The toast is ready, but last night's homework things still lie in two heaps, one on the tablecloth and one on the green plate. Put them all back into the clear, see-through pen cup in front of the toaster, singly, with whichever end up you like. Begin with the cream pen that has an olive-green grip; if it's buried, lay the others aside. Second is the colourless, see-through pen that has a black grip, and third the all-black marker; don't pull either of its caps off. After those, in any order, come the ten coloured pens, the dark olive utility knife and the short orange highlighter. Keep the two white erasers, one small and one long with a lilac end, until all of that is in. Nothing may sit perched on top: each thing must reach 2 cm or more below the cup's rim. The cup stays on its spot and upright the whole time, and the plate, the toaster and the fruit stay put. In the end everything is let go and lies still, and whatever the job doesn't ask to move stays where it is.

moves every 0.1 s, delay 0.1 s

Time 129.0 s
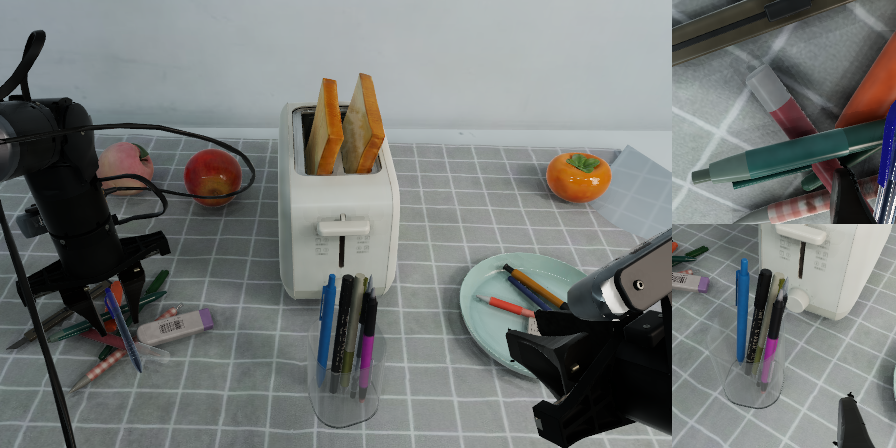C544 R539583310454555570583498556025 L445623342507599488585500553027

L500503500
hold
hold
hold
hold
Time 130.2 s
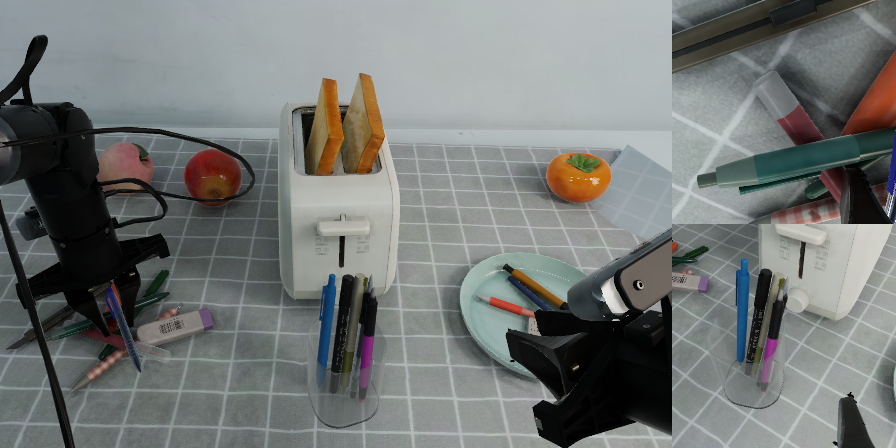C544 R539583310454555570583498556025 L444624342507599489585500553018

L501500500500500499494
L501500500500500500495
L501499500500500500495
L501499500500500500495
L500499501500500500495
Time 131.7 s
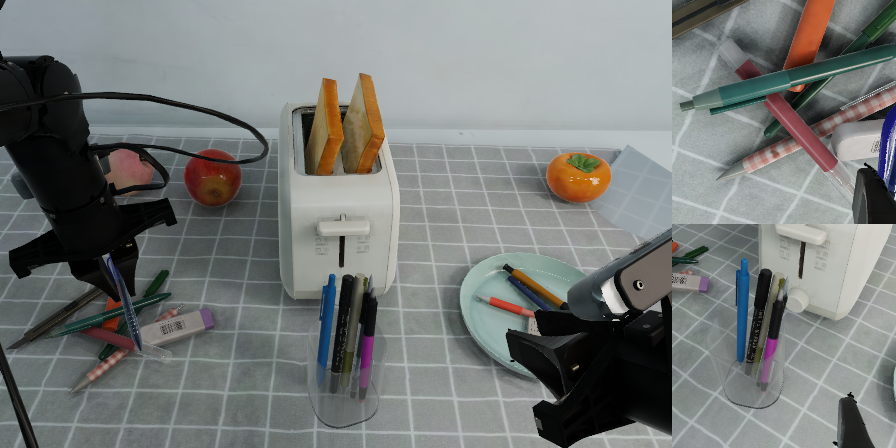C544 R539583310454555570583498556025 L451609341508599506590490542008

L528480497519516498500
L528479497520516498500
L528479497520516499500
L528479497520516498500
L528479497520515498500
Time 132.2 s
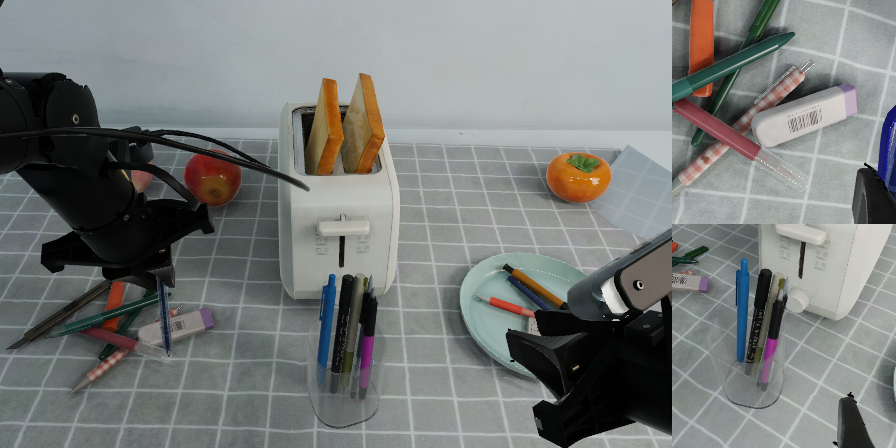C544 R539583310454555570583498556025 L463602339514595528597481517008

L529478497521515498500
L529478497521515498500
L529477497521515498500
L529477498521514497500
L530476497522514497500
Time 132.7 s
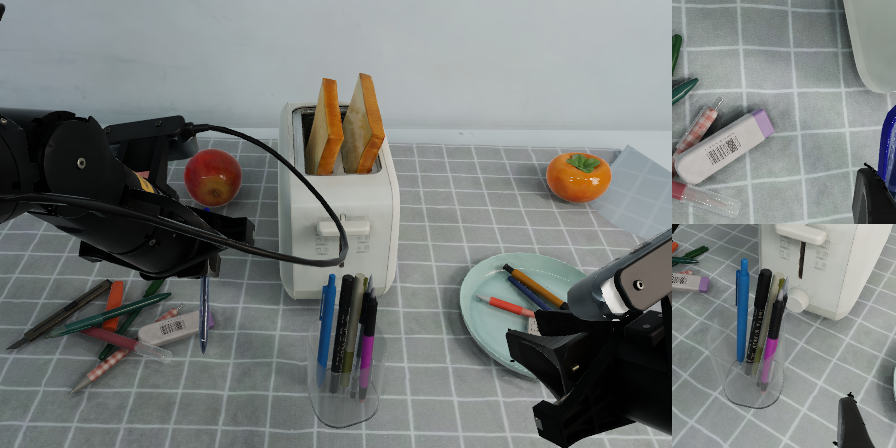C544 R539583310454555570583498556025 L475595337525585547597477490008

L530475497522514497500
L530475497522514497500
L530475497523512498500
L530474496524510498500
L530473495524509497500
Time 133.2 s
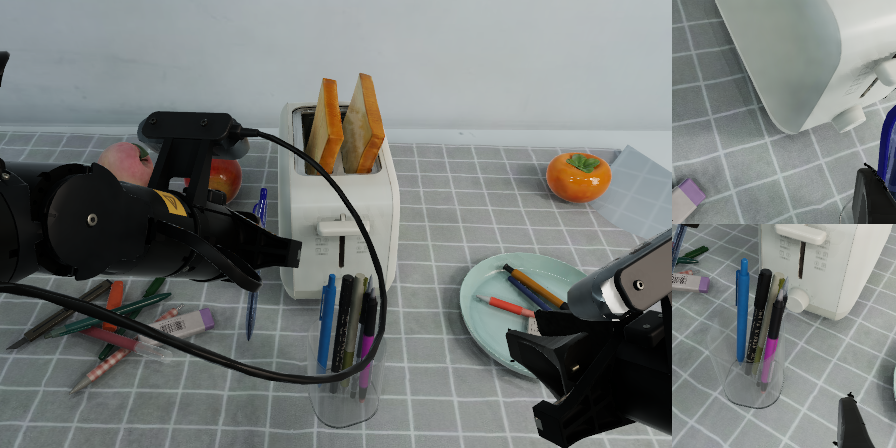C544 R539583310454555570583498556025 L489587336538569562591481464008

L530472496524510496500
L530472496524511495500
L531472495523511494500
L531472494523512493500
L532472494522513493500
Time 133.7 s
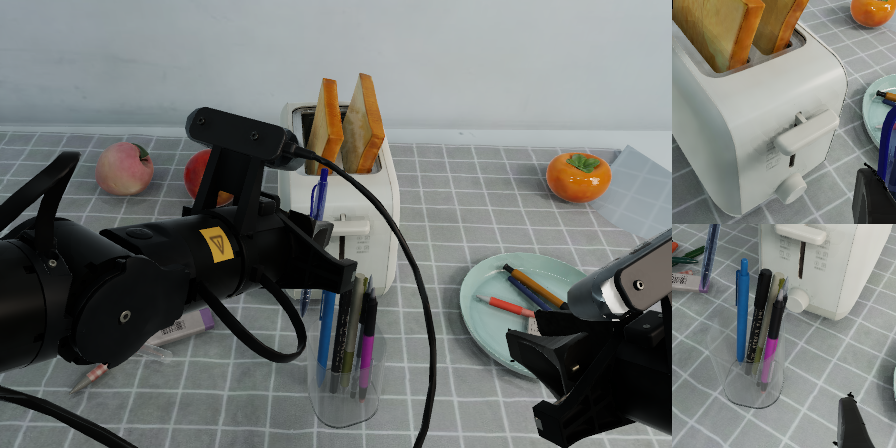C544 R539583310454555570583498556025 L502578334551546573584491447008

L530476494520511493500
L527480494518509494500
L517487495512506496500
L508493497507503498500
L501497499503501499500
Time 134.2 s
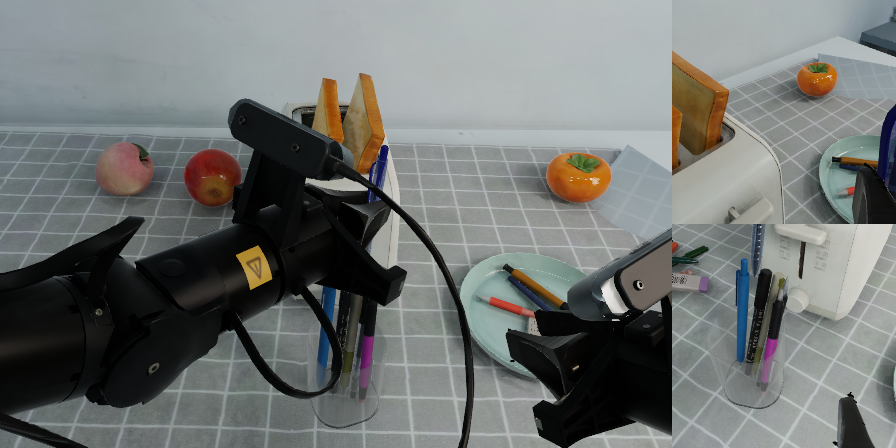C544 R539583310454555570583498556025 L512570332563525574576499435008

hold
hold
hold
hold
hold
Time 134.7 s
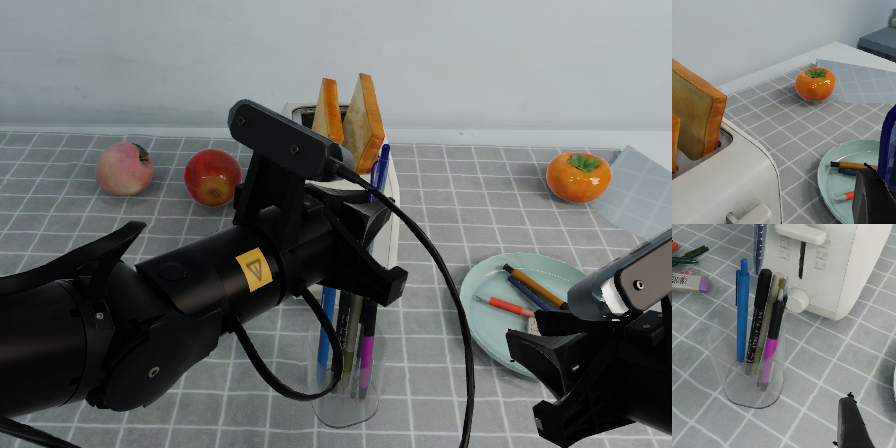C544 R539583310454555570583498556025 L512570332563524574576499435008

hold
hold
L499511499
L499522498499500501500
L497534497
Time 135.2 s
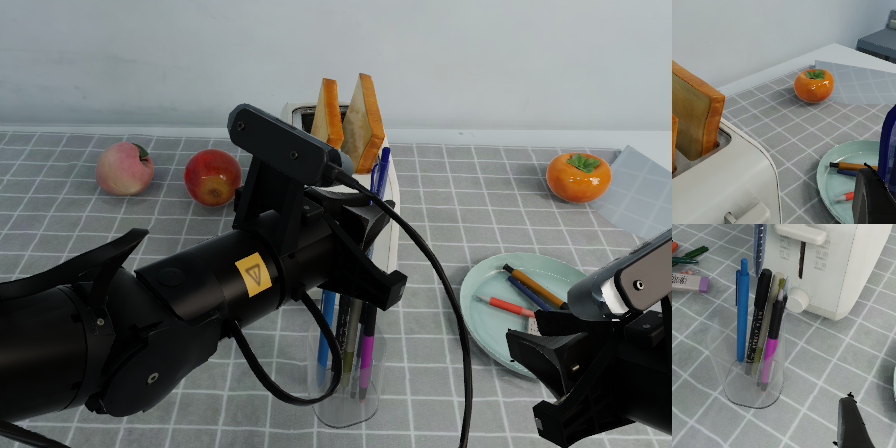C544 R539583310454555570583498556025 L512572332564523573576500435008

L496539497
L496540497
L495538497
L496525499
L496521500
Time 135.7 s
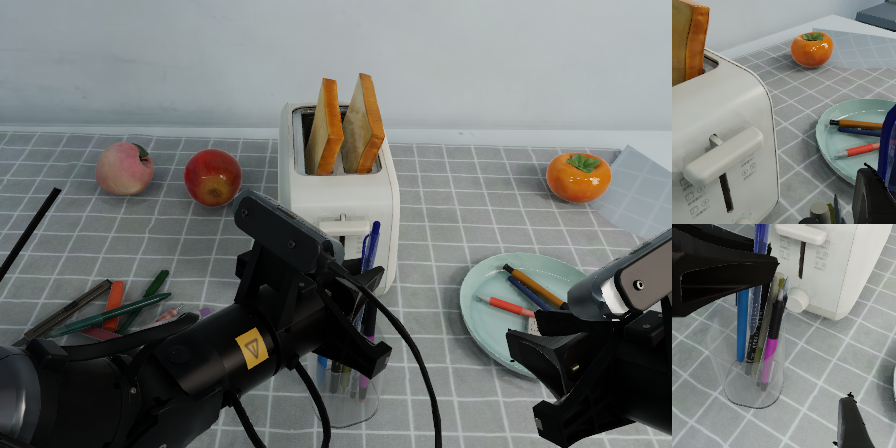C544 R539583310454555570583498556025 L511588329564525572575500434008

L497519500
L496520500
L496517500
L496514501
L497511501
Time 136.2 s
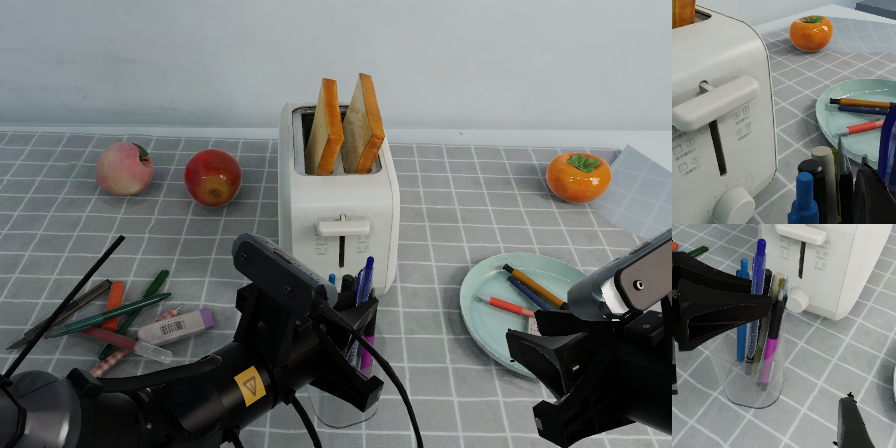C544 R539583310454555570583498556025 L511596328565525572575500433008

L497510501
L497509501
L497509501
L497509501
L497509501
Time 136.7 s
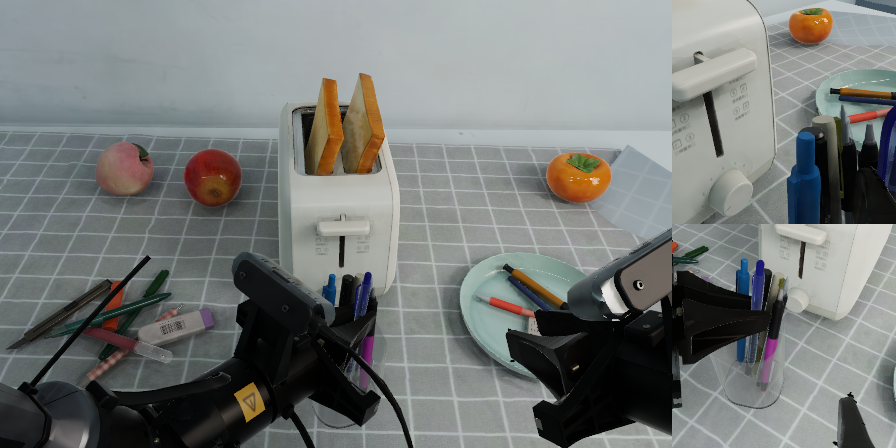C544 R539583310454555570583498556025 L511600328565524572574500433008

L497506501
L497503501
L497501502
L497500502
L497501502
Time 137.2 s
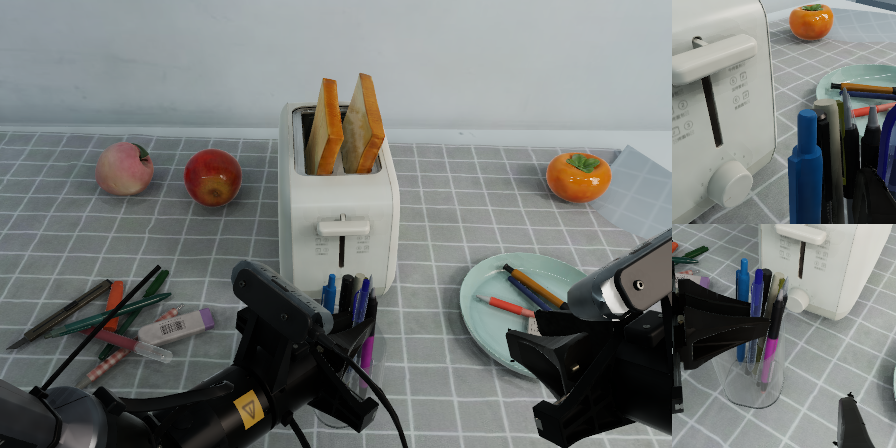C544 R539583310454555570583498556025 L511602328565524572575499433008

L498501502
L498500501
hold
hold
hold
hold
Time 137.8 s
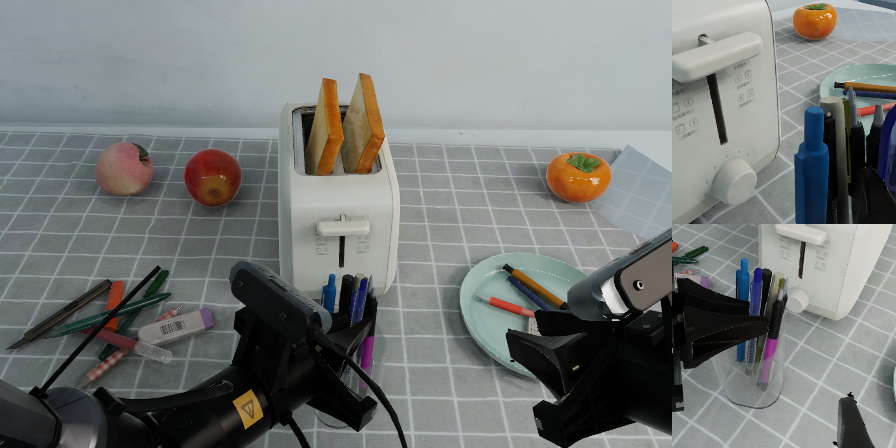C544 R539583310454555570583498556025 L510602328564524573575499434008

L500500500500500500519
L500500500500500500519
L500500500500500500511
hold
hold
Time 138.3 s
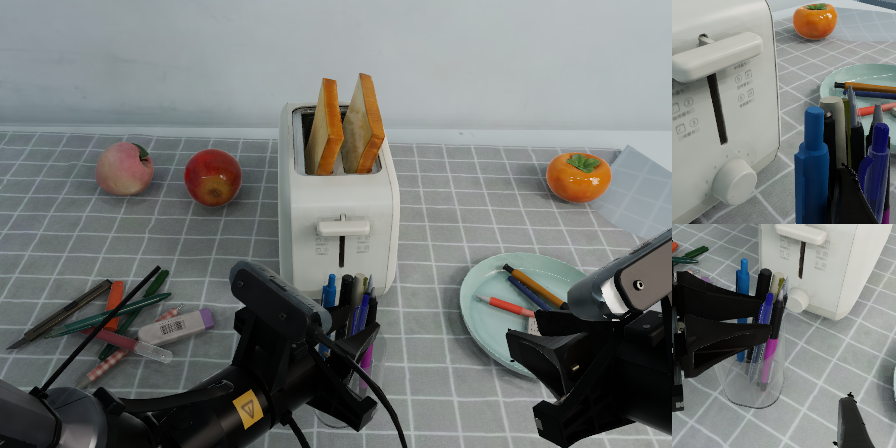C544 R539583310454555570583498556025 L510602328564524573575499434026

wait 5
L495489495499500502500
L491478489497500504500
L482472487494498509500
L475472487491496513500
L471488494490493518500
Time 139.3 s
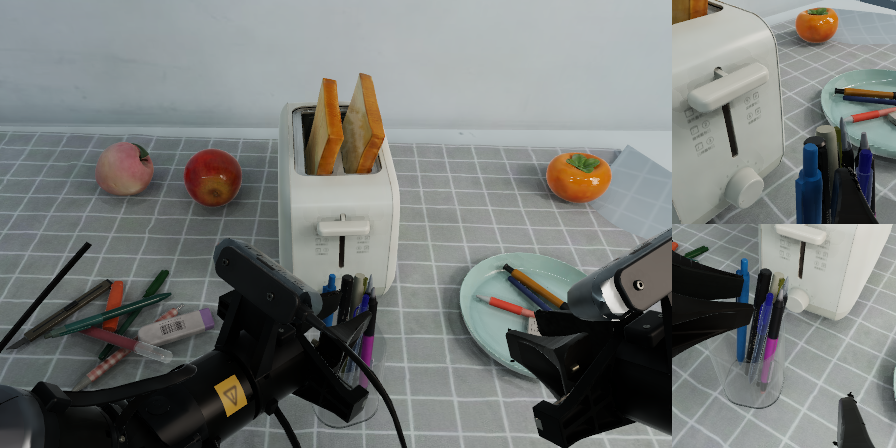C544 R539583310454555570583498556025 L506594325562529573576501435027

L471503502490491521500
L472511509490495521500
L472512511488500519500
L470511512487501519500
L468511513486501520500
